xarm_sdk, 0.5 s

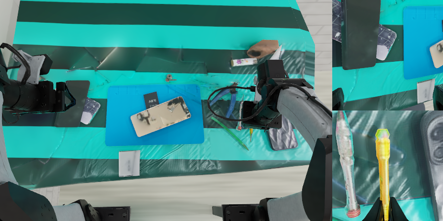R 264 -231 23, -1 1 -100, -16 -99 0, 8. L 288 295 169, 20 -27 -94, -3 -96 27, 88. Camera 53 27 814, 31 -1 -95, -2 -100 0
right.set_servo_cartesian([264.5, -230.8, 22.8, -179.8, 0.7, -9.2])
right.set_gripper_position(71)
left.set_servo_cartesian([287.8, 294.6, 169.5, 164.3, -11.4, 1.2])
left.set_gripper_position(760)

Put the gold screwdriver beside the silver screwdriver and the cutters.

right.set_servo_cartesian([261.6, -235.0, 19.8, -180.1, 0.2, -8.6])
right.set_gripper_position(0)
left.set_servo_cartesian([287.7, 294.6, 169.5, 164.2, -11.4, 1.2])
